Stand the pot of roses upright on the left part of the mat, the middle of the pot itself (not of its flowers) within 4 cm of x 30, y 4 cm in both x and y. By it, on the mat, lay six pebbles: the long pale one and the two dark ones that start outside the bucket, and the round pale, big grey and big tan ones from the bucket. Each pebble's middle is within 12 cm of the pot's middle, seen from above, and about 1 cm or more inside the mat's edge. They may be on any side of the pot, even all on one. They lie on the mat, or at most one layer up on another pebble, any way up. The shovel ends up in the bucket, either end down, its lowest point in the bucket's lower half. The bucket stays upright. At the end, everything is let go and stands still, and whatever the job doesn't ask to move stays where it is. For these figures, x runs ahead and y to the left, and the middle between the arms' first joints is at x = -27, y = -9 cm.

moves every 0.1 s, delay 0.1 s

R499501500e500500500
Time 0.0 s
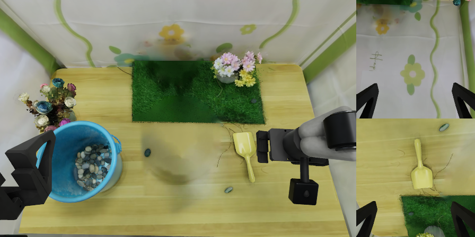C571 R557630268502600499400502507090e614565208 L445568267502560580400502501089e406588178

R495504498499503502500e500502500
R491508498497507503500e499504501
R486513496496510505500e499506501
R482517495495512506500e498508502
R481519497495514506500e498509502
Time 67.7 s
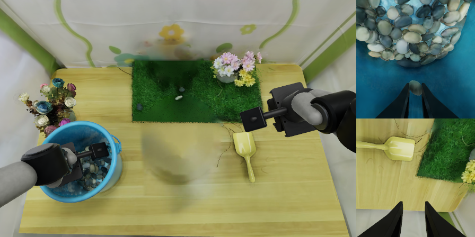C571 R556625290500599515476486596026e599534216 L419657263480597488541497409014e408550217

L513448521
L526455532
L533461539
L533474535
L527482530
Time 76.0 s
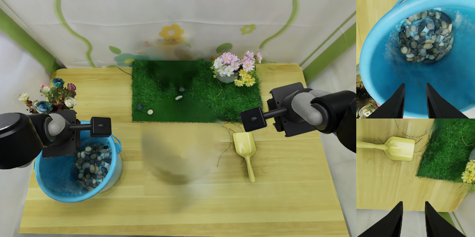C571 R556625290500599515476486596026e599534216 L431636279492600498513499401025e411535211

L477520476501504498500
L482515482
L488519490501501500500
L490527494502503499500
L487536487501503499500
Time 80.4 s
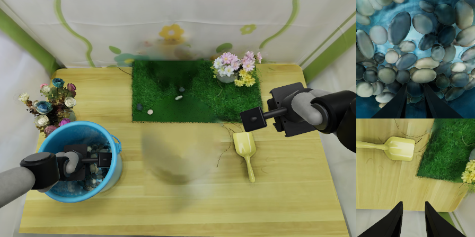C571 R556625290500599515476486596026e599534216 L422677269495600500506500400019e410555221

L499500499500501500495
L499500499500500500495
L499500500500500500495
L500500500500500500505
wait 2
L500490500
L500480499
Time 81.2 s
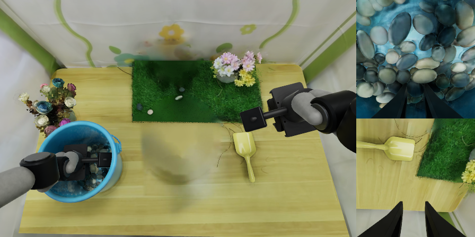C571 R556625290500599515476486596026e599534216 L422677269495600500506500400019e410553220

L499464501
L499455503
L497450503
L497449503
L501445504
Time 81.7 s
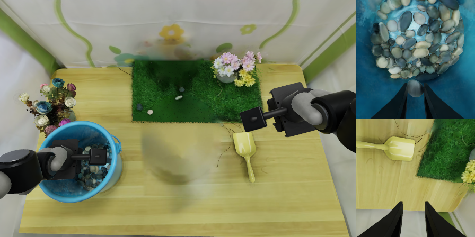C571 R556625290500599515476486596026e599534216 L422655269496600500505500400019e409541211

L506440508
L517444518
L525451524
L532468527
L535483525
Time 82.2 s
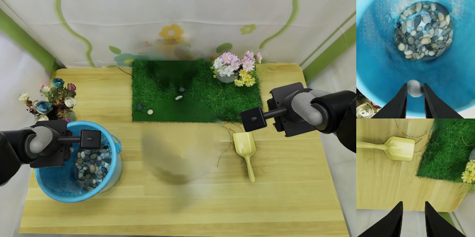C571 R556625290500599515476486596026e599534216 L430633277494600502506502400019e411533207

L533492522
L522496513
L521501515
L524505517
L532507521
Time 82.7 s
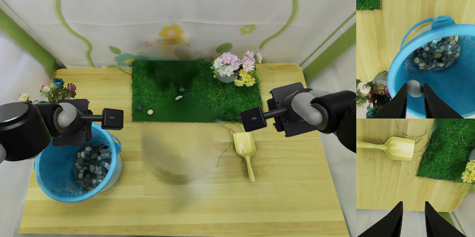C571 R556625290500599515476486596026e599534216 L442632286494600501506502400019e414535217

L525505515
L521509513
L522512517
L531514521
L525510513
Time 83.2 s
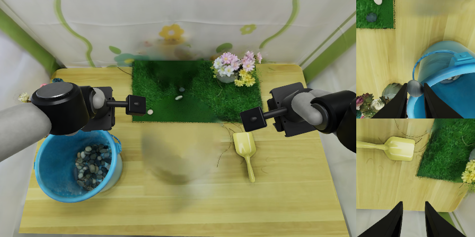C571 R556625290500599515476486596026e599534216 L454636295494600501506501400019e419541230

L522513512
L521516516
L528519520
L524514512
L520516512
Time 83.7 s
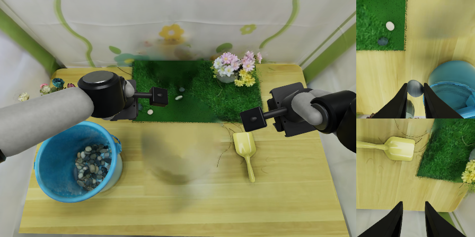C571 R556625290500599515476486596026e599534216 L466643302496600500505500400019e426549240

L518519516
L524524519
L522517510
L519519509
L517523513
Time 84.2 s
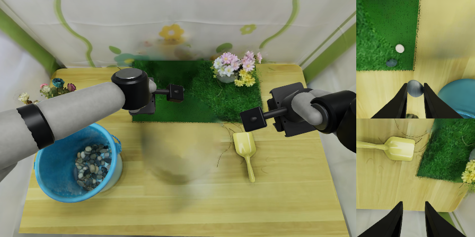C571 R556625290500599515476486596026e599534216 L473652309495600500505500400019e435558248

L521529515
L520521507
L518522506
L513525509
L512528509
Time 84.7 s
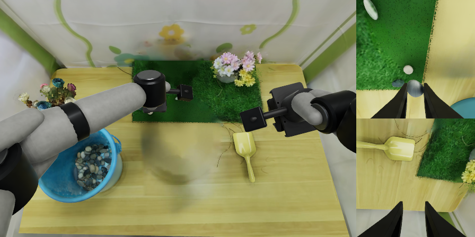C571 R556625290500599515476486596026e599534216 L479664315494600501506501400019e443567252

L514525504
L511513503
L506510502
L503511502
L502513501
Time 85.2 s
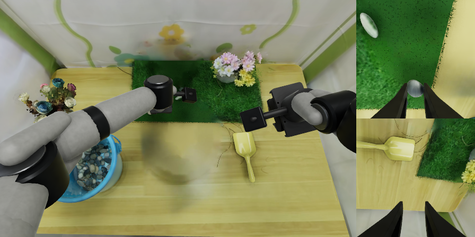C571 R556625290500599515476486596026e599534216 L482672316494600500506501400019e448574254

L504511500
L504507501
L504506502
L503506502
L503507501
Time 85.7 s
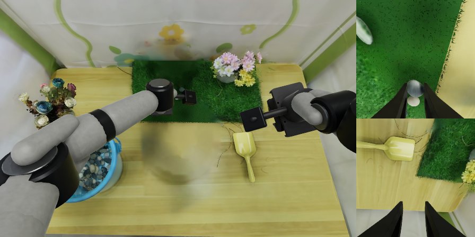C571 R556625290500599515476486596026e599534216 L483677316494600500506500400019e450577254

L503507501
L503504501
L502501501501500500514
L502499501501500500512
L502499501500500500508
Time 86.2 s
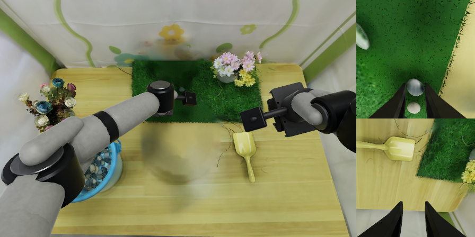C571 R556625290500599515476486596026e599534216 L483679316494600500506501400030e451578254

L502499500
L503499500
hold
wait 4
L500492500
L500484500
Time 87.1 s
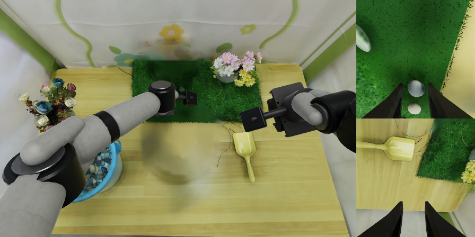C571 R556625290500599515476486596026e599534216 L484678316494600501506501400030e450576254

L496467498499507500500
L489457495497513500500
L479451491496517499500
L473450487496517500500
L466455479495517500500
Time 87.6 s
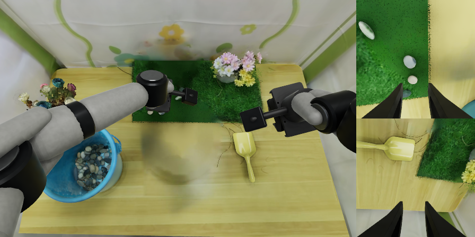C571 R556625290500599515476486596026e599534216 L481659312496600497483496402030e440562250

L464459476495517499500
L461462473495517499500
L460465471495517499500
L464471473496515499500
L467477477497512499500
